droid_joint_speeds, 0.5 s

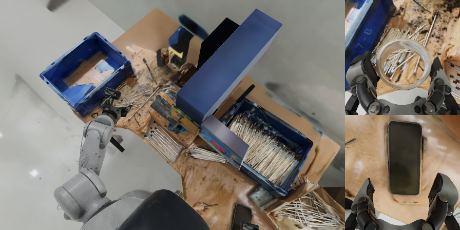R joints -12 10 -21 -135 -23 14 25, 288 -291 63, 49 26 -83, 47 -88 0, 103. L joints 103 -88 -129 -131 75 -4 -61, 326 517 153, 69 41 -60, 45 -89 -9, 96. Camera 180 28 1205, 25 23 -94, 69 -72 0

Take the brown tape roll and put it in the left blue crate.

[0.00, 0.00, 0.00, 0.00, 0.00, -0.01, 0.00, 0.14, -0.24, 0.42, -0.35, 0.34, -0.40, -0.11, -0.45, 0.54]
